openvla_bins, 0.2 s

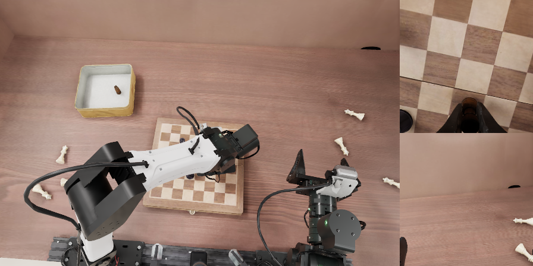R 293 63 656, 19 -87 45, 98 20 -2, 96. L 37 92 796, -4 19 98, 99 -10 6, 13. Camera 809, 0 -43 -90

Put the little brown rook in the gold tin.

128 128 128 128 128 128 254 128 127 127 128 128 128 20
